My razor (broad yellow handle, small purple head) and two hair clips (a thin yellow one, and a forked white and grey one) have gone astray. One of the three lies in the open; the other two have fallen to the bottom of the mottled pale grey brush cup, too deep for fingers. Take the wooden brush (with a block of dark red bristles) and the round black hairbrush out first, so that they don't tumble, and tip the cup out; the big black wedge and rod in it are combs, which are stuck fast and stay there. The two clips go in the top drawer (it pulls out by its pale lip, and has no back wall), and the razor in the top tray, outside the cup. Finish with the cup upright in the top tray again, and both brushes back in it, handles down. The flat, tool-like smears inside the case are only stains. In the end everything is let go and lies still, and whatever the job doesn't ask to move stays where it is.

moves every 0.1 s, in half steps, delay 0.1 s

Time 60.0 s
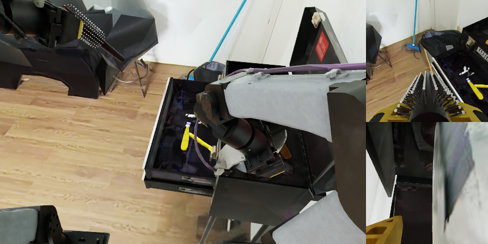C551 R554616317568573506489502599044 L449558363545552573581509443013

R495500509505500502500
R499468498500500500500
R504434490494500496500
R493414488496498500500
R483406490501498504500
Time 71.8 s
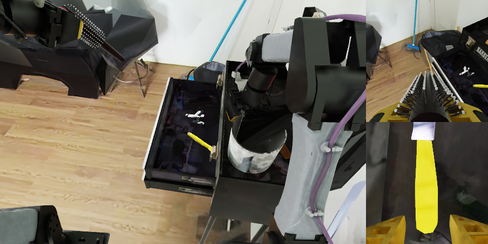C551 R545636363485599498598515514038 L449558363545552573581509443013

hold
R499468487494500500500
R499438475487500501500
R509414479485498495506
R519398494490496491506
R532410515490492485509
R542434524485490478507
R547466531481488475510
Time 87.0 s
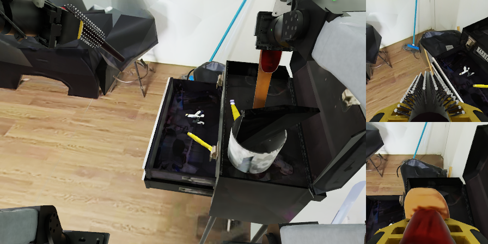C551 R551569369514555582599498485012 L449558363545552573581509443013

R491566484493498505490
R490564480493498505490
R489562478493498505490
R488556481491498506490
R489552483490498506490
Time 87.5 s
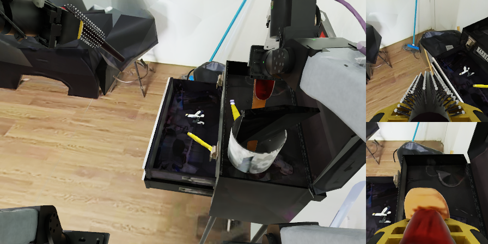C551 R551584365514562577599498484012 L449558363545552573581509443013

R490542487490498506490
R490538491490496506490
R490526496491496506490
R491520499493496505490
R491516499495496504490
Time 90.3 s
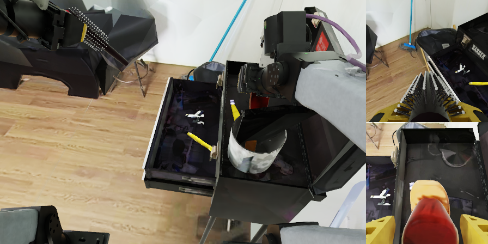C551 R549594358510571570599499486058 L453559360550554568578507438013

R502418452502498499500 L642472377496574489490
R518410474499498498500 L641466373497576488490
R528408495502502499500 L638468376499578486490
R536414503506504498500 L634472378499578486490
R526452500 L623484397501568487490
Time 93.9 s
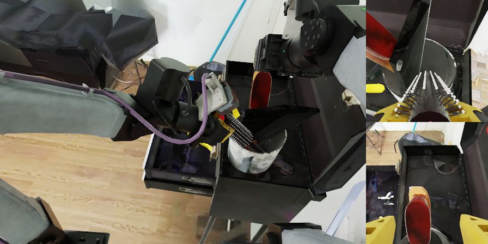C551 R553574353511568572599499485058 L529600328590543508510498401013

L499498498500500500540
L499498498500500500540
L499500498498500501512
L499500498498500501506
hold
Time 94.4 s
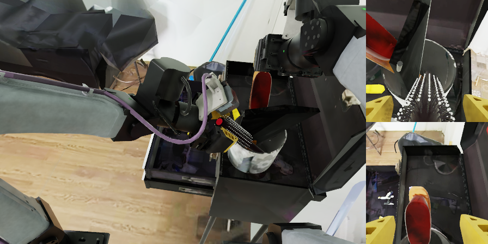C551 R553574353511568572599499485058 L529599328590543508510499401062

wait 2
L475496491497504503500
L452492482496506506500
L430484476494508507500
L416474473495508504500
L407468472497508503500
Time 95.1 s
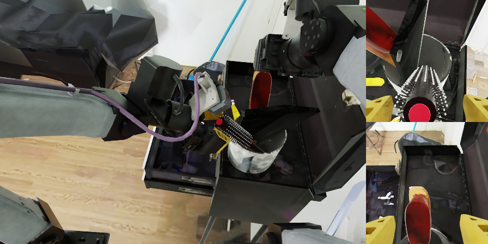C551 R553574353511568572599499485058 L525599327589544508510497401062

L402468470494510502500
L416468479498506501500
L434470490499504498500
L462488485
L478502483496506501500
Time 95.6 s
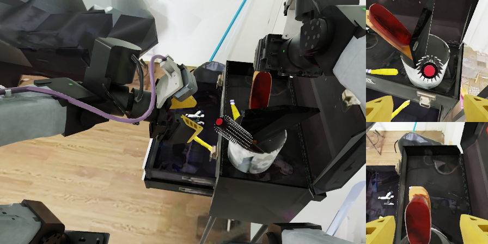C551 R553574353511568572599499485058 L509588328590542511513499401062

L488504481496508501500
L490502485498508501500
L491500484498508501500
L490500487500506500500
L492498490
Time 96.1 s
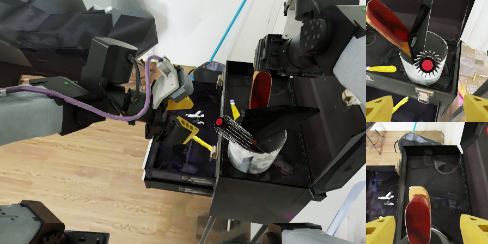C551 R553574353511568572599499485058 L508589327590543510511498401062

L493498494
L496502495
L499504496
hold
hold
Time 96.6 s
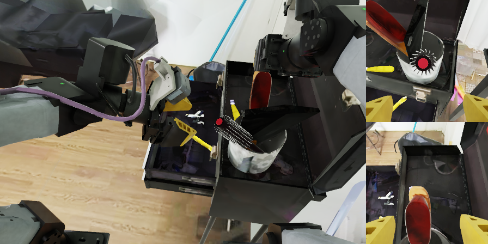C551 R553574353511568572599499485058 L507589325590543508509498400062

hold
hold
hold
hold
hold
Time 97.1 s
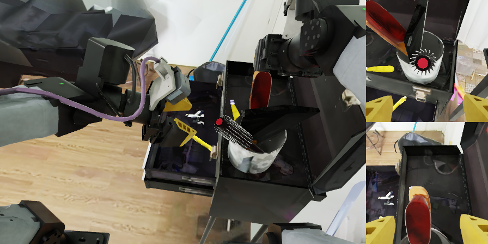C551 R553574353511568572599499485058 L507589325590543508509499400062

hold
hold
hold
hold
hold
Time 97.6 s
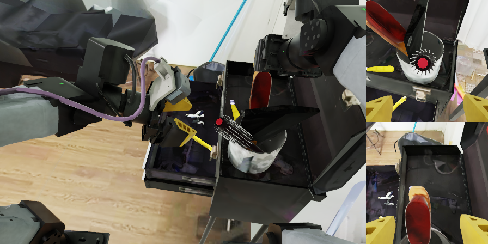C551 R553574353511568572599499485058 L507589325590543508509499400062

hold
hold
hold
hold
hold
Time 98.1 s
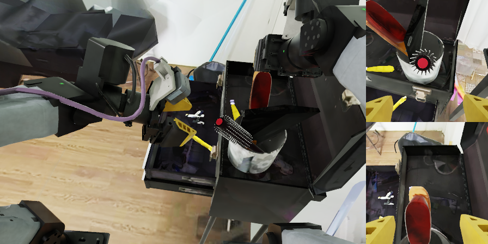C551 R553574353511568572599499485058 L507589325590543508509499400062

done
